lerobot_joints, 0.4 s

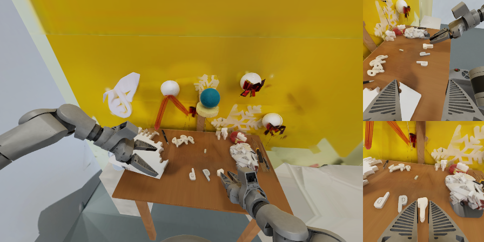R joints -88 -44 -10 -140 42 -27 -33, 440 -177 56, 83 13 -54, 15 -99 0, 26. L joints 38 69 17 -116 -30 31 -63, 444 135 150, 11 -69 -72, -99 -16 0, 119. Base. Camera 48 24 646, 81 0 -59, 0 -100 0
{"right_j1.pos": -88.5, "right_j2.pos": -43.6, "right_j3.pos": -10.2, "right_j4.pos": -140.2, "right_j5.pos": 41.8, "right_j6.pos": -27.1, "right_j7.pos": -33.0, "right_grip.pos": 22, "left_j1.pos": 38.1, "left_j2.pos": 69.1, "left_j3.pos": 16.9, "left_j4.pos": -116.5, "left_j5.pos": -29.6, "left_j6.pos": 31.4, "left_j7.pos": -63.5, "left_grip.pos": 99, "forward.pos": 0.0, "left.pos": 0.0, "turn_left.pos": 0.0}

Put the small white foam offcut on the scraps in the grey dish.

{"right_j1.pos": -89.5, "right_j2.pos": -43.9, "right_j3.pos": -9.2, "right_j4.pos": -141.7, "right_j5.pos": 42.5, "right_j6.pos": -27.8, "right_j7.pos": -33.5, "right_grip.pos": 23, "left_j1.pos": 38.1, "left_j2.pos": 69.1, "left_j3.pos": 16.9, "left_j4.pos": -116.5, "left_j5.pos": -29.6, "left_j6.pos": 31.4, "left_j7.pos": -63.5, "left_grip.pos": 99, "forward.pos": -0.2, "left.pos": -0.2, "turn_left.pos": 0.0}
